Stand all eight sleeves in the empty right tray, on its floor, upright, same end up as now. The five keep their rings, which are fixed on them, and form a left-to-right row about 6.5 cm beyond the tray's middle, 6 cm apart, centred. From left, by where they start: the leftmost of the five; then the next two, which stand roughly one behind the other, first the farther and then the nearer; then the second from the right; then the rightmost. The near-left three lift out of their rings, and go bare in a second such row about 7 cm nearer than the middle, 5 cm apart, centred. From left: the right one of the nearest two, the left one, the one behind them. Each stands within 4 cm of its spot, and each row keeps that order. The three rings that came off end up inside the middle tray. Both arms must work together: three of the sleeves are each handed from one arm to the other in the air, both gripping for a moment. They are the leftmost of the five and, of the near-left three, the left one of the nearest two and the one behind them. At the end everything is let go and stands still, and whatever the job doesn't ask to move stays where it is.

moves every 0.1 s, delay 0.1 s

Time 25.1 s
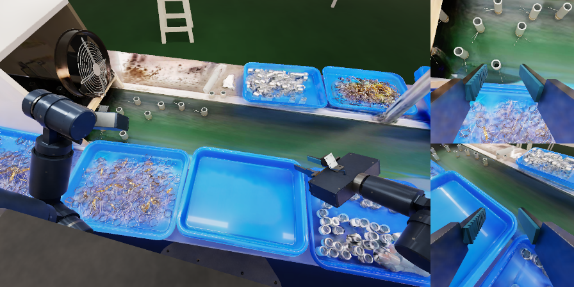C558 R563641321459564565585500553048e635620221 L409650359506590544599500487047e393632281 E514557

L492515504494508501500e494496505
L499510508e504499501
L501505505
hold
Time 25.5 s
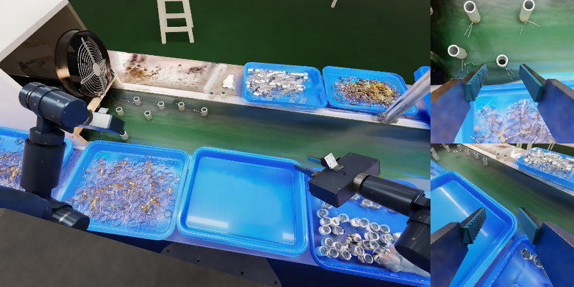C558 R563641321459564565585500553048e635620221 L406655361507592538598501480047e389631282 E514557

hold
hold
L500507503
L500515506
L501523509
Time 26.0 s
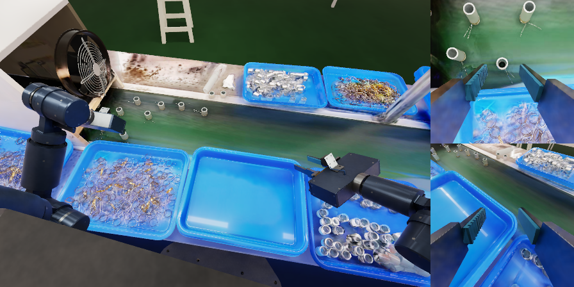C558 R563641321459564565585500553048e635620221 L406658363507592539598500480047e389631282 E514557

L502529511
L501522508
L501513505
L501505503
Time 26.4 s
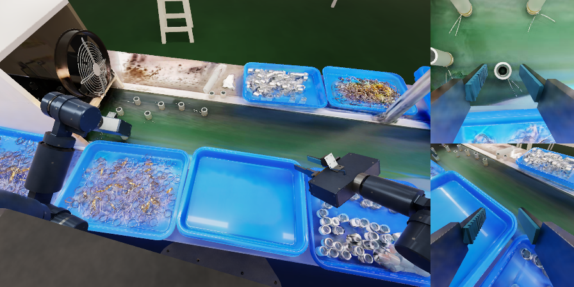C558 R563641321459564565585500553048e635620221 L407668367507592539598500480047e389632279 E514557

hold
hold
hold
L500500499500499500471
